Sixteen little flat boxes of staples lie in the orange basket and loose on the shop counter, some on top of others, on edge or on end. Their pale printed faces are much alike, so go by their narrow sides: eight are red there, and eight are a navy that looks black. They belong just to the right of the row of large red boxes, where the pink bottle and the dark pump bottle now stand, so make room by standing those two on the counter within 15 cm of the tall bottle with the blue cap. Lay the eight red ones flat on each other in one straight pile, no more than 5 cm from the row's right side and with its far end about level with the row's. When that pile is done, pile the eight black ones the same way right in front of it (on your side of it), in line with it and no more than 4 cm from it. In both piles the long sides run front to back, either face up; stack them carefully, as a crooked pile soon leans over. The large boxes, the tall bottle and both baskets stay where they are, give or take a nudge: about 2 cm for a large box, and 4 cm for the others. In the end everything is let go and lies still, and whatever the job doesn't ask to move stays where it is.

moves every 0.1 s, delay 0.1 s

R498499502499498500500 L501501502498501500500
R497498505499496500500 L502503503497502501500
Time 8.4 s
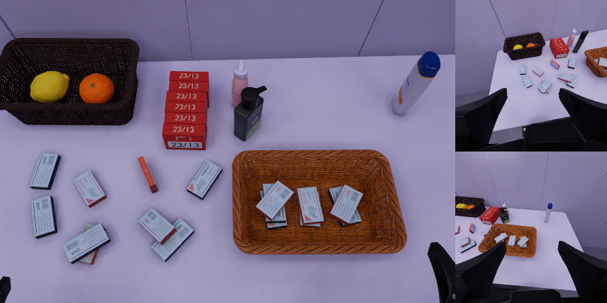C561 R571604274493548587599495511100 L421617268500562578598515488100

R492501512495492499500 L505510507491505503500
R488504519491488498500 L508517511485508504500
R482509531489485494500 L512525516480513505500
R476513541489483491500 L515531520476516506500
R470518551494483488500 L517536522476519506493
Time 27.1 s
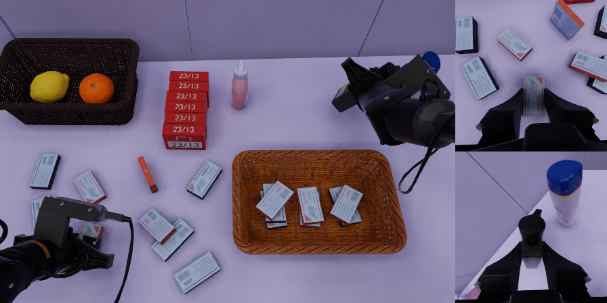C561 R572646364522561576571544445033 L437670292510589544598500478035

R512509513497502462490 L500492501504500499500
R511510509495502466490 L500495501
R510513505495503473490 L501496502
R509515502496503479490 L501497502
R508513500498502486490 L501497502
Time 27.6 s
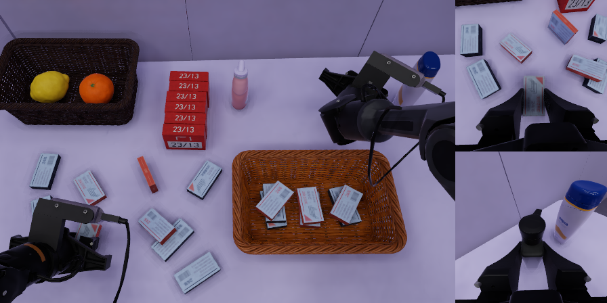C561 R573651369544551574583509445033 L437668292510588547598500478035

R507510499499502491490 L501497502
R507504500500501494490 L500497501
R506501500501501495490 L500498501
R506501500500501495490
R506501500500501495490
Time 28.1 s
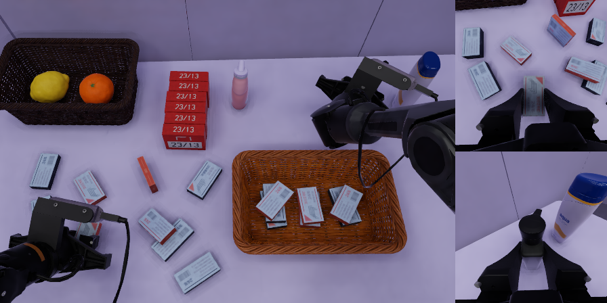C561 R573655369547550573583503444033 L437667292511587548598500478035

R506500500500501495490
R506500499500501495490
R505500499500501495490
R504500499500500496490
hold
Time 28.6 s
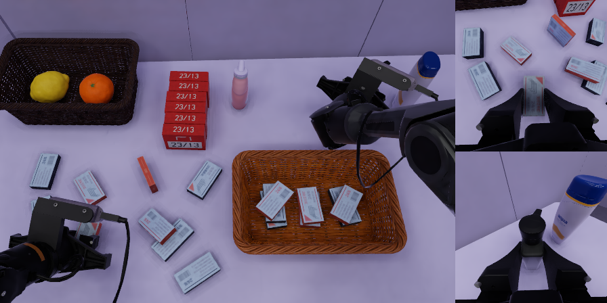C561 R575655369550548572582501443033 L437667292511587548598500478035

hold
hold
hold
hold
R500501499500500500527 L500501499499499500500
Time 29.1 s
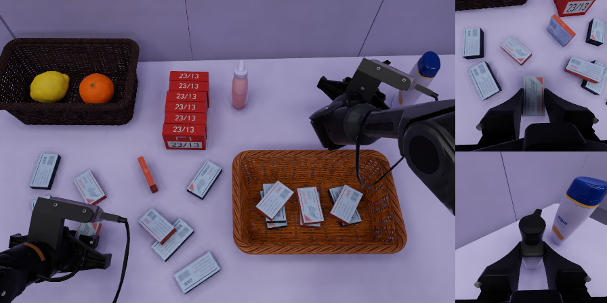C561 R575655369550547573582500443033 L437667292511587548598500478035

R500502498500500501527 L499502499498498500500
R499502498499500501518 L499503499497495500500
R499504498 L500503500497492500500
R496502494 L500504501497488500500
R494500490 L500504502496486500500
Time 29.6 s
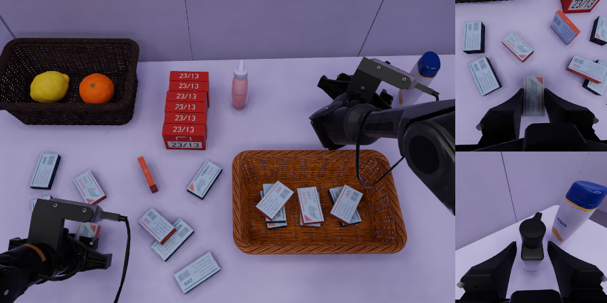C561 R575654369551546573582499443059 L436668291508588546599499484035

R487493480 L500506501496485500500
R482489471 L500507501496486500500
R467487462496495502500 L500510501497491500500
R455489457494489502500 L501512502498495501500
R440493456491482501500 L502510504
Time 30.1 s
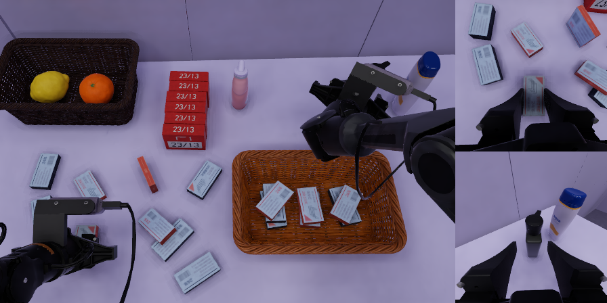C561 R567648361548546575585498447059 L436671290500591541600500501035

R432496458489477501500 L503506506
R424499466489475501500 L503502506
R420502473489474502500 L503501505
R418505489491477504500 L503500505
R417506503493480505500 L503500505
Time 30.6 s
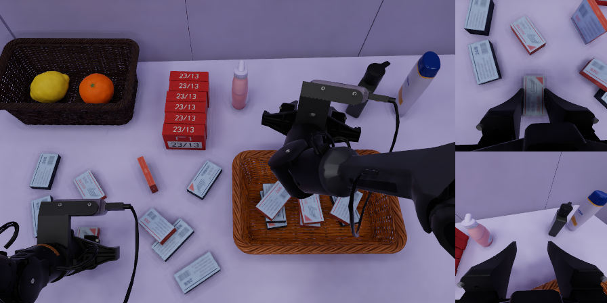C561 R539644348524553581597493477059 L436673291499591541600501502035

R422508521496485507505 L503500505
R429514529497488506505 L502500504
R448521531497493505500 L501500502
R462526529497496504500
R478524521496498503500
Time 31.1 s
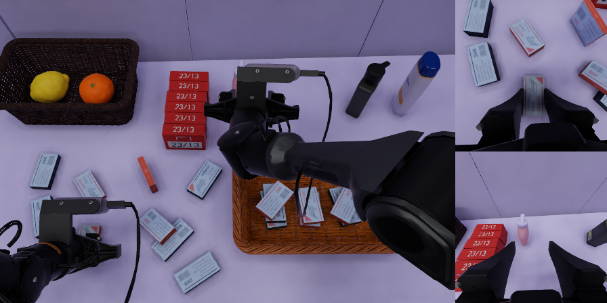C561 R512646358507555583600497494063 L436673292499591542600500502035

R488521515496499503500
R496515508497499503500
R497510503497499503500
R496508500497499503500
R495507500497499503500
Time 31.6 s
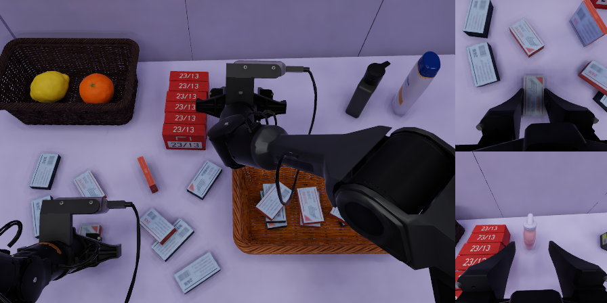C561 R509650363506556583600497495063 L436673292499591542600500502035

R495507500498499503500
R495507499497499503500
R497507499498500503500
R498504500
R500502500
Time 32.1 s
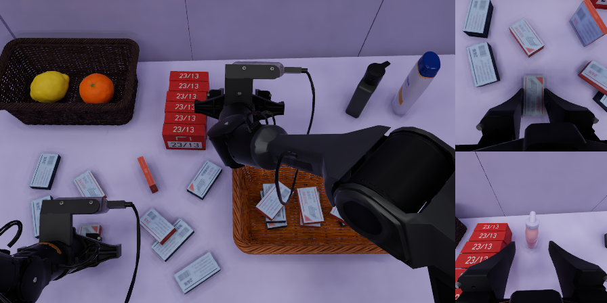C561 R507652363504557582600499496063 L436673292499591542600500502035

hold
hold
hold
R500503503 L500500500500500500519
R500505507500499499500 L500500500500500500519
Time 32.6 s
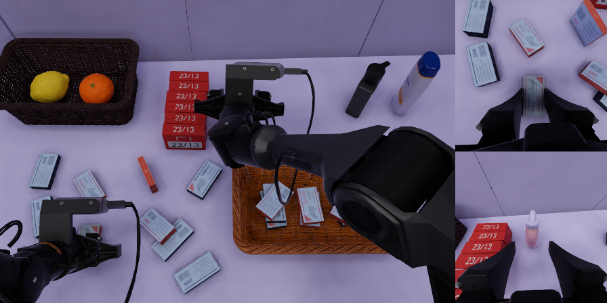C561 R507652363504557582600500495063 L436673292499591542600500502039

R501512518 L500500500500500500511
R502517527
R502518530 L500498499
R501517528 L499495499499500499500
R499512520501498498494 L499486501501499498500
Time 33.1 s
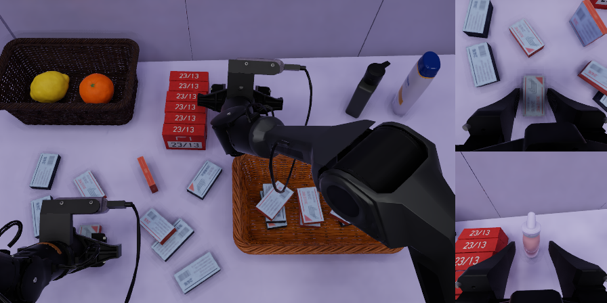C561 R508658371505558581600501494063 L436673292499591542600500502053

R498508514501498499494 L498479502503498497500
R498503507501498499488 L496472518510490497500
R498500504501498499491 L493469532514483497500
R499499502501498498487 L490473542514475499500
R499499502501499498491 L490477547513472501500
